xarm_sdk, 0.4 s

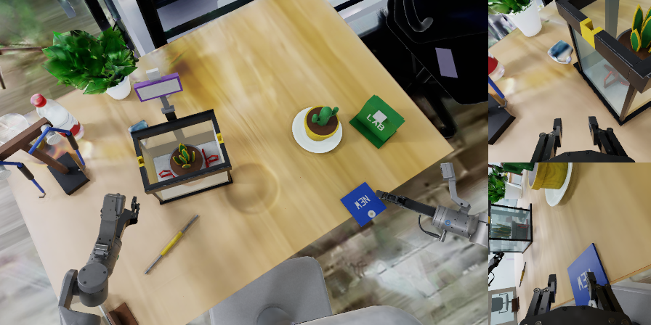R 328 -334 51, 58 72 -38, 1 -47 -88, 40. L 429 351 105, 82 -16 -56, -31 -93 -19, 36. Camera 177 83 1025, 31 -6 -95, -18 -98 0
right.set_servo_cartesian([327.5, -334.5, 51.2, -113.3, -16.7, -32.1])
right.set_gripper_position(464)
left.set_servo_cartesian([429.3, 351.5, 105.3, -161.0, -54.0, -34.1])
left.set_gripper_position(419)

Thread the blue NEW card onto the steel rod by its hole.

right.set_servo_cartesian([298.0, -363.8, 43.2, -106.6, -11.3, -41.9])
right.set_gripper_position(467)
left.set_servo_cartesian([395.6, 330.9, 85.0, -167.4, -48.0, -38.9])
left.set_gripper_position(423)
